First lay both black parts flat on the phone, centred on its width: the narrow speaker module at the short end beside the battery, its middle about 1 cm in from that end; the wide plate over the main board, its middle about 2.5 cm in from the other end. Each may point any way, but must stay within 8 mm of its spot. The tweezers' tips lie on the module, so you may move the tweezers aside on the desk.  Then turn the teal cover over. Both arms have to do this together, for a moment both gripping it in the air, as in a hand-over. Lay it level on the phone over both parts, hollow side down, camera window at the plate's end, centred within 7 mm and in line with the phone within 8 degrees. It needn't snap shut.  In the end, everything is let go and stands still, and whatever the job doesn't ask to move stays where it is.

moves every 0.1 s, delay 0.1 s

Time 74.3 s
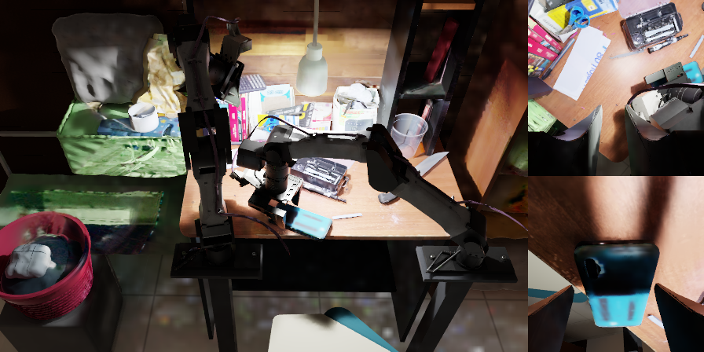C546 R518756462496600503543499590087 L486687500559570540565488425024

R503470502501500505500
R502470502501500505500
R502474502501500505500
R502481502501500503500
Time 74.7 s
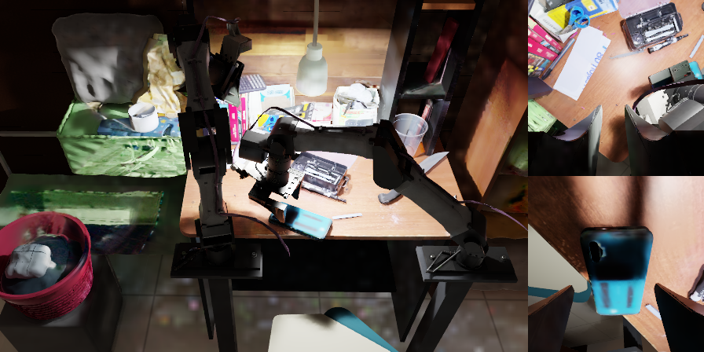C546 R518750462492600504543499590087 L486687500559570540565488425024

R502487502
R503491502
R501491502
R501491502
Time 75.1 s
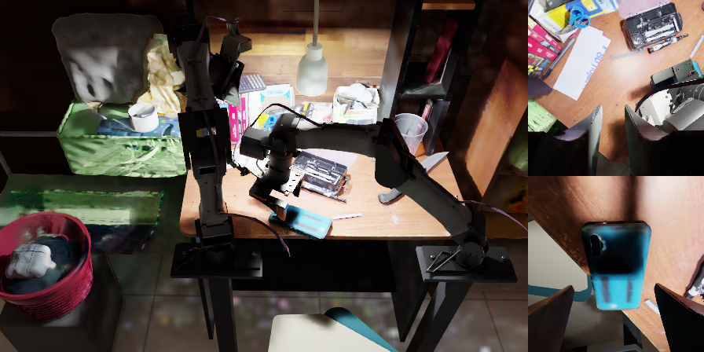C546 R518748462492600504543499590087 L486687500559570540565488425024

R501491502
R501492502
R502496501
hold
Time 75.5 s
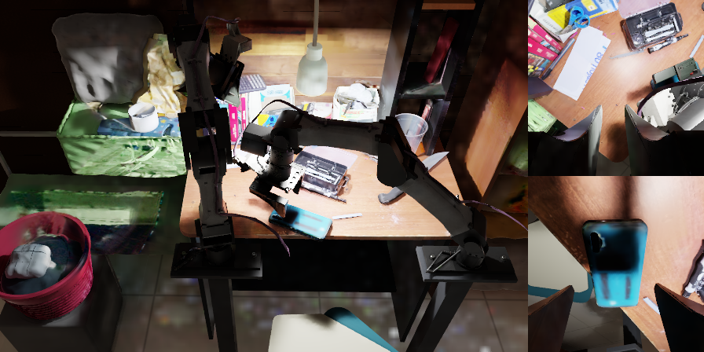C546 R518745463490599505543500590087 L486687500559570540565488425024

R502504499
R500504500
R500502500
R499502500
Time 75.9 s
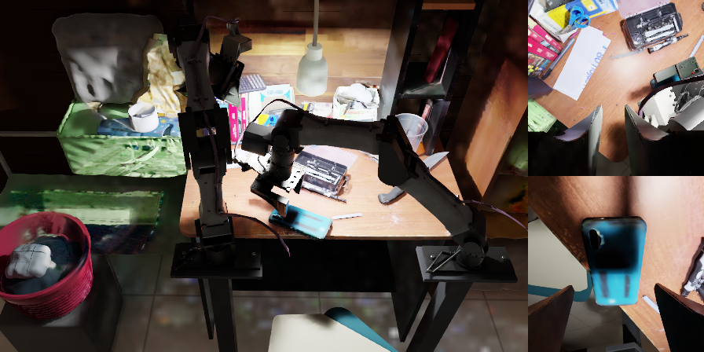C546 R518745463490599505543500590087 L486687500559570540565488425024

R500502500
R499502500
R499502500
R499502500
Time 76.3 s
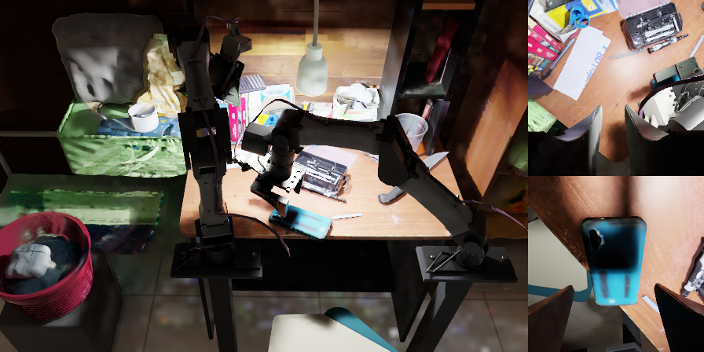C546 R518745463490599505543500590087 L486687500559570540565488425024

R500502500
hold
hold
hold
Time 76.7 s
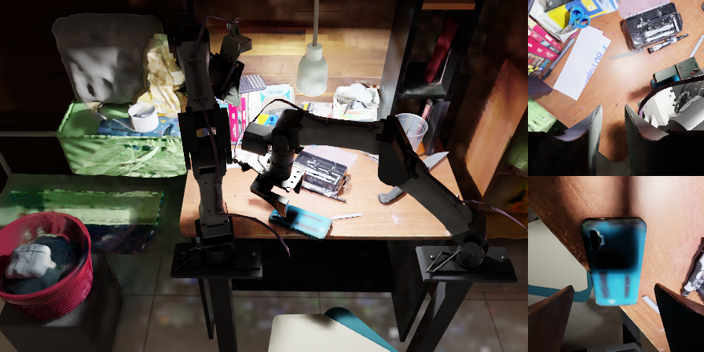C546 R518745463490599505543500590087 L486687500559570540565488425024

hold
hold
hold
hold
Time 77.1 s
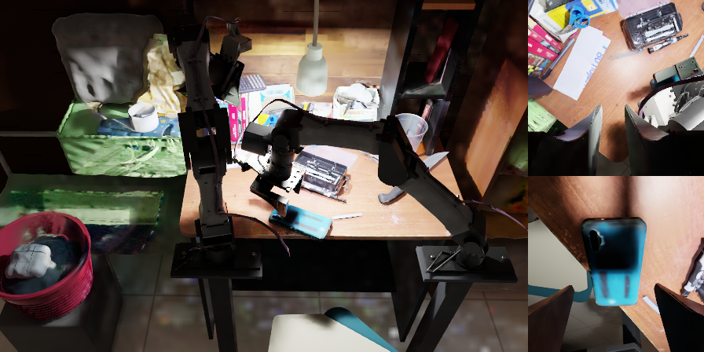C546 R518745463490599505543500590087 L486687500559570540565488425024

done
